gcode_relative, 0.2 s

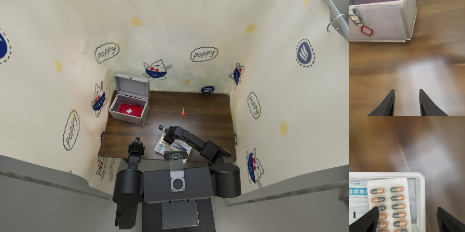R 387 36 70, 22 37 -90, 87 -49 1, 66. L 353 240 96, 85 -2 -53, -14 -97 -18, 29. Camera -112 20 1296, 48 -3 -88, -7 -100 0

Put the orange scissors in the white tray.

T1 G91 G1 X20.4 Y-11.9 Z2.2 A0.6 B-0.3 C-4.8 S66.2
T2 G91 G1 X0.0 Y0.0 Z0.0 A0.0 B0.0 C0.0 S29.7
